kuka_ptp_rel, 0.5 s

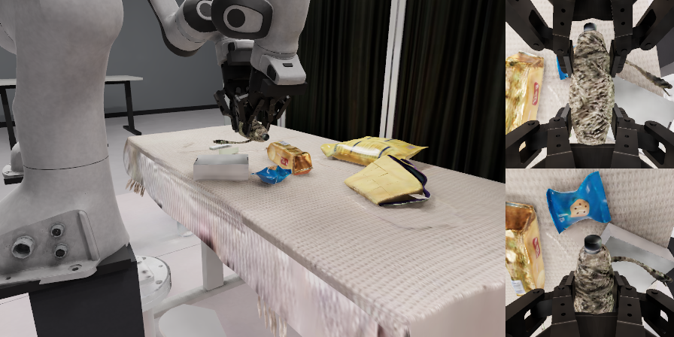R joints 22 -2 -4 -152 49 148 21, 399 -67 125, 0 43 -90, -100 0 0, 36. L joints -27 2 -4 -147 -41 153 52, 399 -9 124, -1 -35 -94, -100 1 0, 38. Camera 6 -824 287, 43 85 -29, 89 -45 0

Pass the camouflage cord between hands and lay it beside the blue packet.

R: PTP_REL {A1 0.07, A2 0.30, A3 0.10, A4 0.11, A5 0.20, A6 0.09, A7 -0.05}
R: GRIP(0.0)
L: PTP_REL {A1 0.03, A2 -0.15, A3 0.00, A4 -0.01, A5 0.13, A6 -0.01, A7 -0.16}
L: GRIP(62.2)
